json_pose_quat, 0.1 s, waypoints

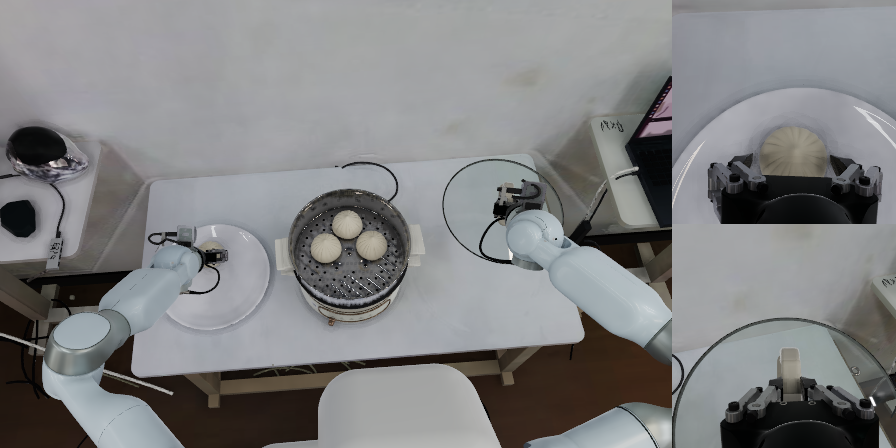R 607 -405 309, 69 -18 -71, -25 -97 0, 20. L 666 353 25, 49 -4 -87, -9 -100 0, 90. Camera 0 18 1390, 47 -2 -88, -8 -100 -2
{"right": {"position": [0.607, -0.405, 0.309], "rotation": [0.049, 0.917, -0.115, 0.380], "gripper": 0.020}, "left": {"position": [0.666, 0.353, 0.025], "rotation": [0.010, 0.966, -0.042, 0.256], "gripper": 0.090}}

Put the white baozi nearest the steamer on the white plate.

{"right": {"position": [0.607, -0.406, 0.310], "rotation": [0.051, 0.916, -0.115, 0.380], "gripper": 0.000}, "left": {"position": [0.667, 0.348, 0.071], "rotation": [0.013, 0.965, -0.040, 0.261], "gripper": 0.089}}
